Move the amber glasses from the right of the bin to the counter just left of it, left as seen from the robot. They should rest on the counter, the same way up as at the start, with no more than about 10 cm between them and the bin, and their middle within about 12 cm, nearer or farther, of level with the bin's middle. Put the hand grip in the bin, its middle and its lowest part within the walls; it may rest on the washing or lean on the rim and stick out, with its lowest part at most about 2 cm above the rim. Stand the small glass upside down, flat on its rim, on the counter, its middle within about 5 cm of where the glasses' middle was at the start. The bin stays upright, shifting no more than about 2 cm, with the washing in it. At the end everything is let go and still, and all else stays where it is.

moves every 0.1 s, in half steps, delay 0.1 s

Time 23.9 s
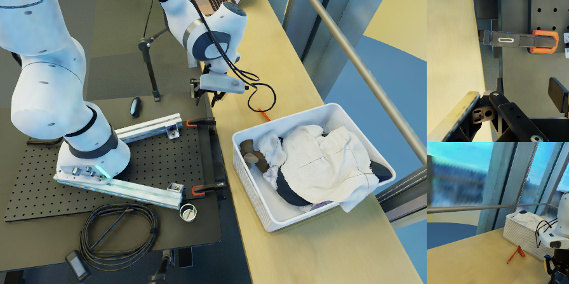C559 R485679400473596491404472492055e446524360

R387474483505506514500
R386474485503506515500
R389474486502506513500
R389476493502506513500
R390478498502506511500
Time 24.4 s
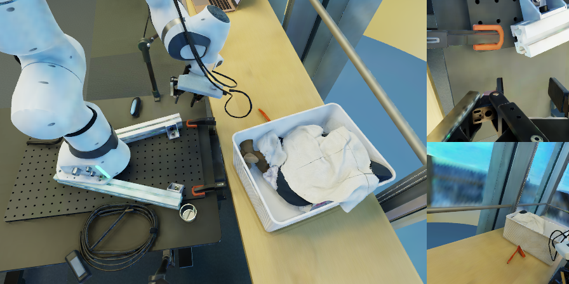C559 R467678400464593495407463499055e437521360

R393480503501504509500
R394482507500502507500
R394484511497502507500
R398486514497502507500
R401490519493504504500
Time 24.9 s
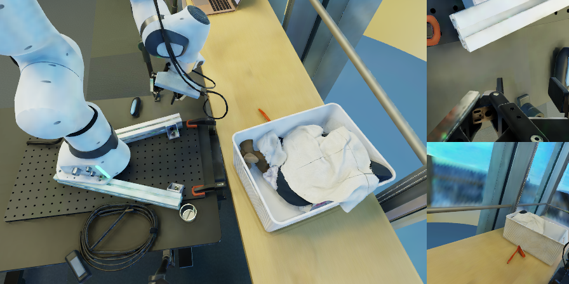C559 R447677405458591497409458503055e428519362

R411492519492504503500
R423492518492504503500
R436492517494504502500
R452492511
R461494507
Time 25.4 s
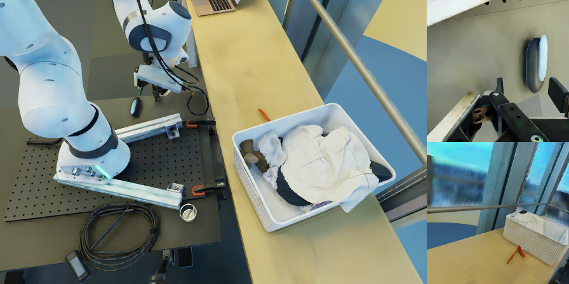C559 R436677409456590494410456506055e425519364

R466496504496502501500
R469496504
R471496503
R472498505
R472498505498502501500
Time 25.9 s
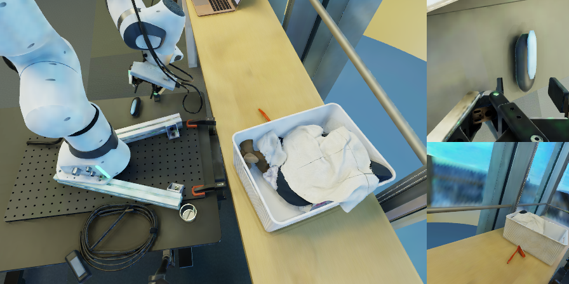C559 R432677411456589492410456507055e424519364

R472498505
R476498504
R479498502
R486500500
R489500498
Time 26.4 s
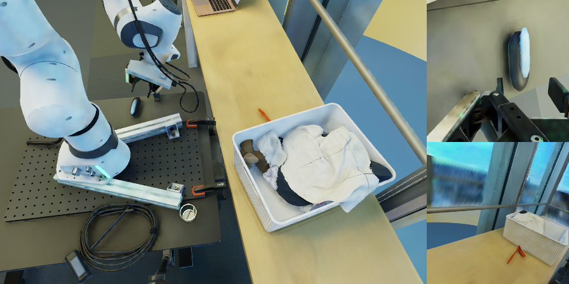C559 R429677412456589492410456508055e423519364

R489500498
R489500498
R489500498
R490500500
R490500500
R492500498
R493500497
R493500497
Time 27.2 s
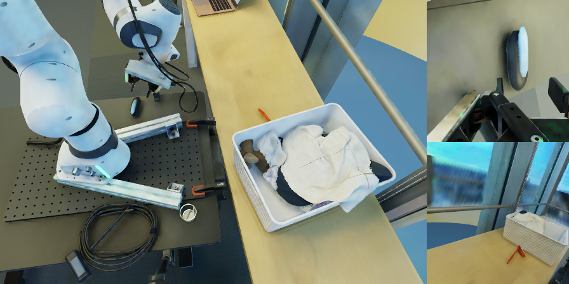C559 R429677412455589492411456508055e423519365

R495500496
hold
hold
R503498498
R504498499
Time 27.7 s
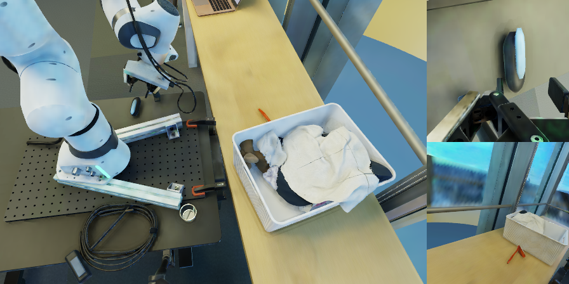C559 R428677412455589492411456509055e422519365

R504496499
R504496499
R504496499
R504496499
R503496498
R496510493504498492500
R488522489507496486500
R475546481511494478500
R463566474514490471500
R459572472516490470500
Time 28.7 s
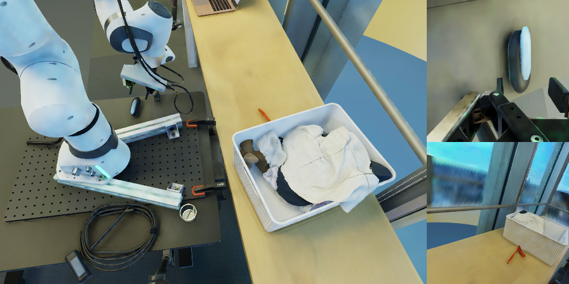C559 R426683410468595499405468506055e423520367

R463566477509490482500
R467556486504492495500
R476540500
R481530508502498506500
R485518513502500506500
